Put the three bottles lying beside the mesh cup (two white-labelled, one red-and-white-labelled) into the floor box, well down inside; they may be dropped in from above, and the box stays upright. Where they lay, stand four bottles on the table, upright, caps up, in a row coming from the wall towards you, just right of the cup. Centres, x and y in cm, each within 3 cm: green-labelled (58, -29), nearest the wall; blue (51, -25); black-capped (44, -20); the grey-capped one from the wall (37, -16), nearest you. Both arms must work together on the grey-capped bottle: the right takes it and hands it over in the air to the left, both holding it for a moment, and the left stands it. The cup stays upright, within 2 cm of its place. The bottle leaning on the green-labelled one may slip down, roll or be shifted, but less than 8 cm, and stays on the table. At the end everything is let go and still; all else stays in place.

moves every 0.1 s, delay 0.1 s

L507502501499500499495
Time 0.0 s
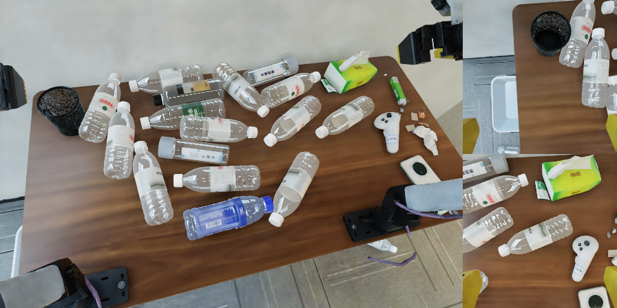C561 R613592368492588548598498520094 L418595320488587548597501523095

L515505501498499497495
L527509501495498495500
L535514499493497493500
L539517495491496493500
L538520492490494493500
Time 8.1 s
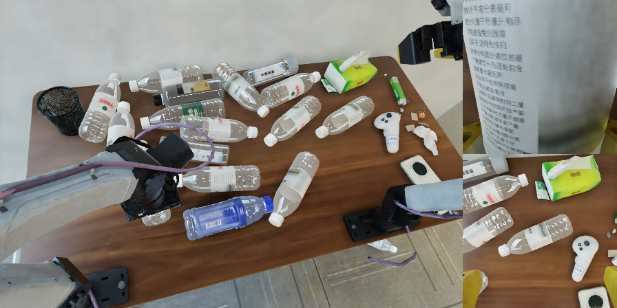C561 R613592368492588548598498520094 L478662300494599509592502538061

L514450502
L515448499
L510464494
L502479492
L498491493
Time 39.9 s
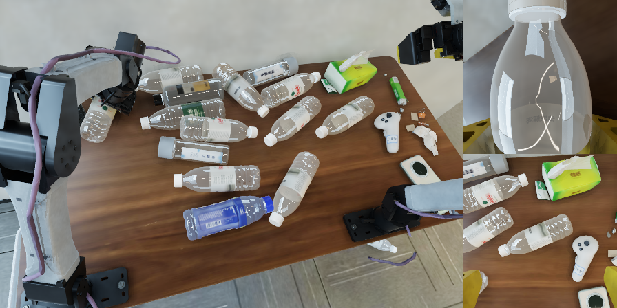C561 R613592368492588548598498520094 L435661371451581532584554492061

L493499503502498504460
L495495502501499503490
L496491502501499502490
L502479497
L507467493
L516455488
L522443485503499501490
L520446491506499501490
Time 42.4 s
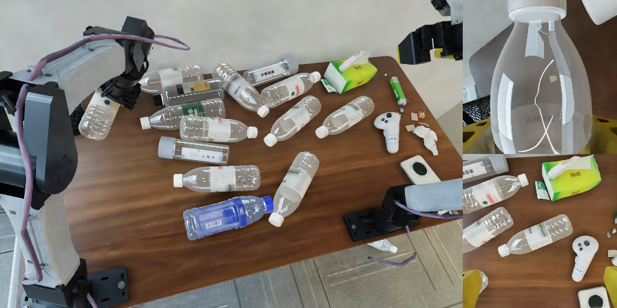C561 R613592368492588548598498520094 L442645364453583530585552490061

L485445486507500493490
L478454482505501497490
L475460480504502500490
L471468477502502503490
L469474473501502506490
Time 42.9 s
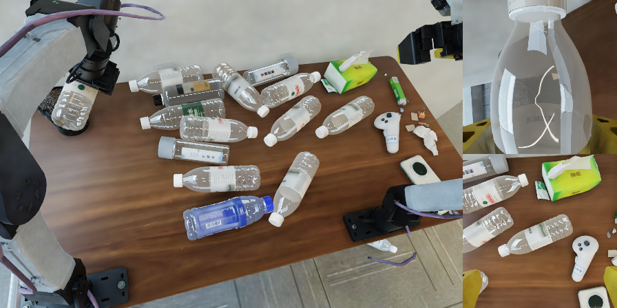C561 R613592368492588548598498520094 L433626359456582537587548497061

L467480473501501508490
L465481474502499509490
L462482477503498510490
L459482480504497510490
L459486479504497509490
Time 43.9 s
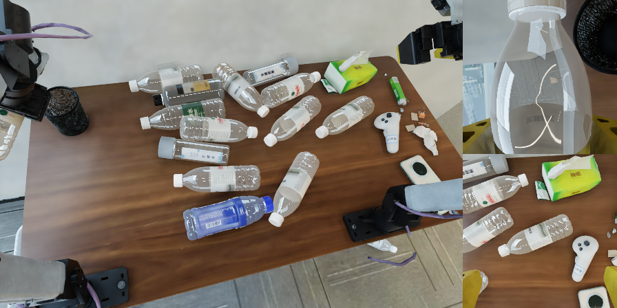C561 R613592368492588548598498520094 L405624336444577529581559501061

L476513479500502498490
L477513478501502498490
L478512478502501498490
L479511478503501498490
L479512478504501498490
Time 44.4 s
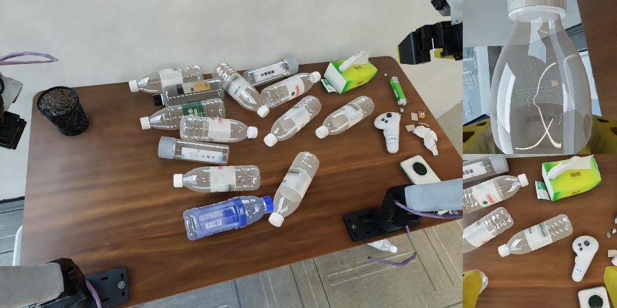C561 R613592368492588548598498520094 L394632323446581522583555500061

L480513477504501498490
L481513476504500499490
L481512477505500500490
L481511477505500502490
L480511477505499503490
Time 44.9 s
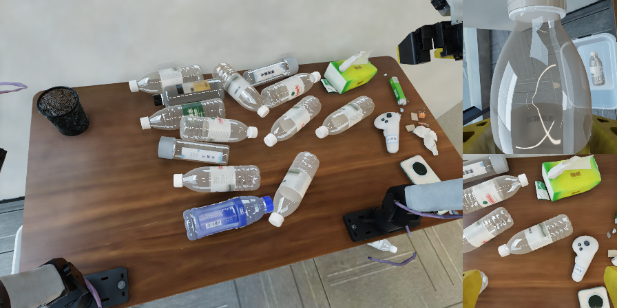C561 R613592368492588548598498520094 L386641307449584518586551505061

L480511477505499504490
L480511476505499504490
L485504488505500504490
L486502490506501505490
L486500493506501506490
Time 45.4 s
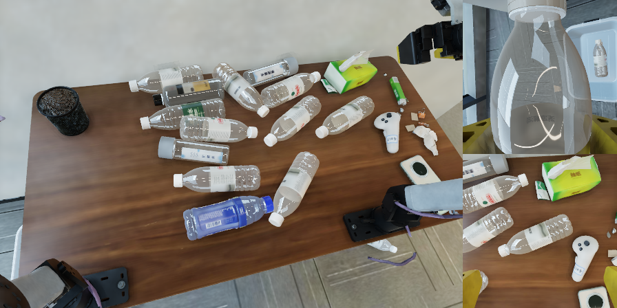C561 R613592368492588548598498520094 L380648296448584515585551510061

L486503487505500505490
L489500493504500505490
L490498497504501505490
L491497499505501505490
L490498496504501505490
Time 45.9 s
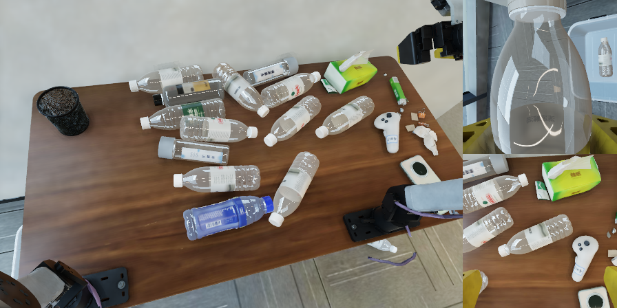C561 R613592368492588548598498520094 L378651290446583514584553513061

L491498497504501504490
L492496499504501504490
L493496500504501504490
L493497500504501504490
L494498499504501504490
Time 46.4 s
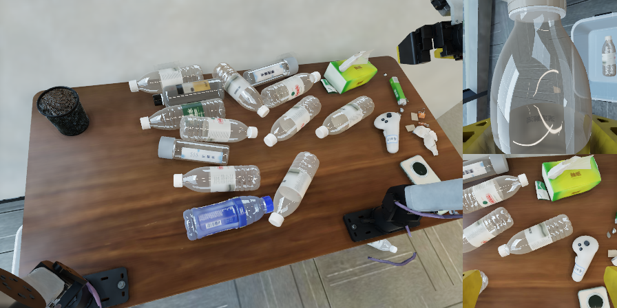C561 R613592368492588548598498520094 L376653286445582513583554515061

L494496500504501504534
L495495503504501504534
L495493505503502504529
L496494505503502504500
L497495505503502503500
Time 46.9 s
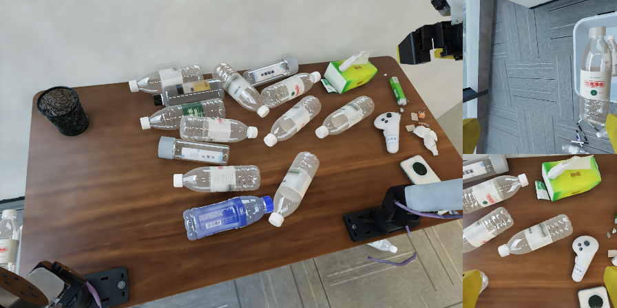C561 R613592368492588548598498520094 L375653285444581513582555515093

L497495505503501503500
L497495504503501503500
L497495504503501503500
L497495504503501503500
L498495504503501503500
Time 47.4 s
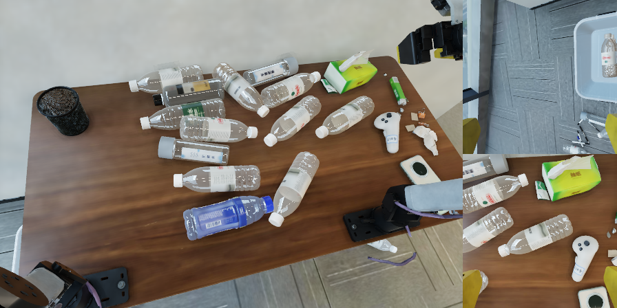C561 R613592368492588548598498520094 L375653285443581514582555515093

L498495504503501502500
L498496504503501502500
L498496504502501502500
L498496504
L498497503
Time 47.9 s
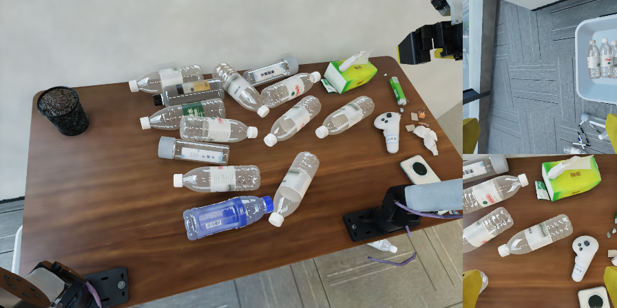C561 R613592368492588548598498520094 L375653285443581514582555516093

L498497503
L498497503
L498497503
L499497503
L499497503
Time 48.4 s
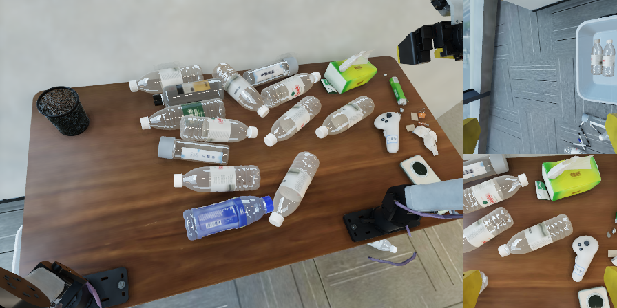C561 R613592368492588548598498520094 L374653285442580515581556516093

L499498502
L499498503
L499498503
L500498502
L500498502
L500498502
L500498502
L500499502
L499499502
L499499502
L500499502
hold
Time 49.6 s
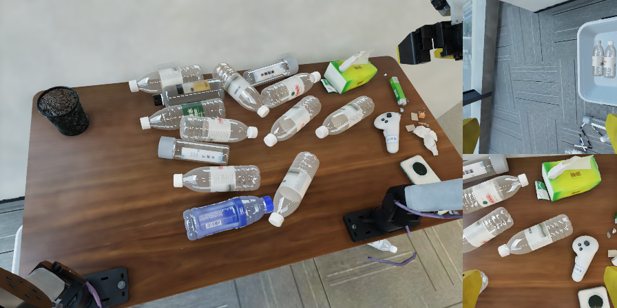C561 R613592368492588548598498520094 L374652286441580515581557516093

hold
L504497509501504499468
L508495515500508497468
L515492525500513495482
L521487534499518494500
L523483539500520493500
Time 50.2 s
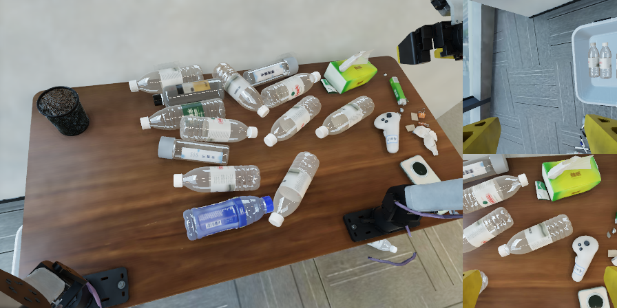C561 R613592368492588548598498520094 L378651291446581521584554508062

L525484539499521493500
L528487536498520492500
L530490536497520491500
L531491534497520490500
L531490534497520490500
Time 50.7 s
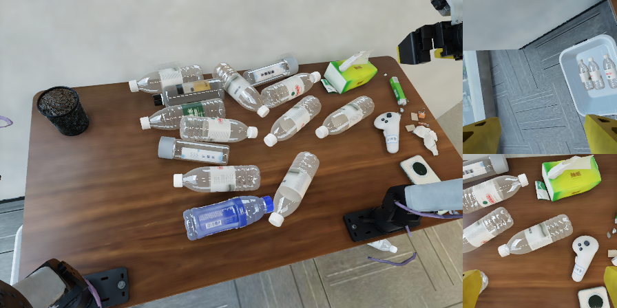C561 R613592368492588548598498520094 L386645306458584534586549485062

L532490533497520491500
L533490533497521491500
L534491532497521491500
L535491531497521491500
L536491530497521491500
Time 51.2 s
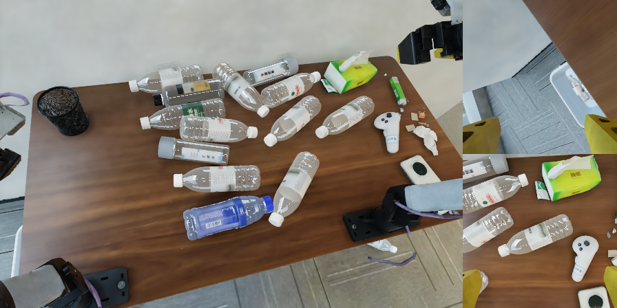C561 R613592368492588548598498520094 L396640318473587541583543465062

L537491530497521491500
L538490529498521491500
L539490528498521492500
L539489526498521492500
L540488526498521492500
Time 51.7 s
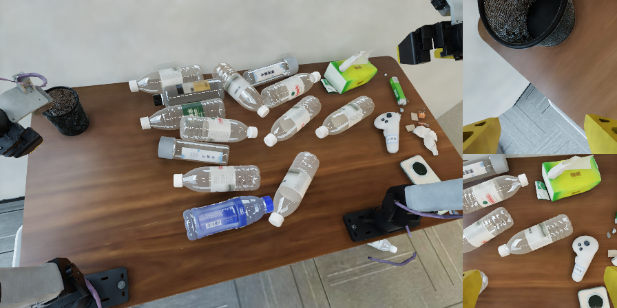C561 R613592368492588548598498520094 L409635332492588546573537442062

L541490524498521492500
L543492522498521492500
L546496519497521492500
L547498517497521492500
L548501515496520492500
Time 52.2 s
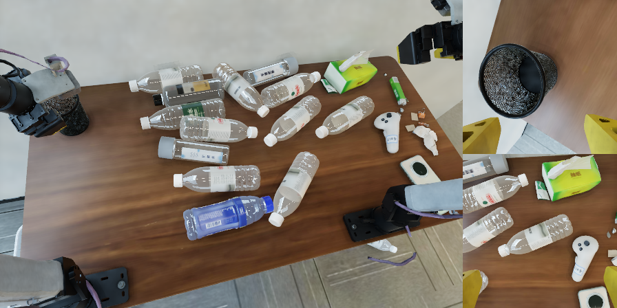C561 R613592368492588548598498520094 L424631342510588547558533426062

L549503513496519492500
L549507510495518492500
L549510507494517492500
L548513505494516492500
L548514504494515492500
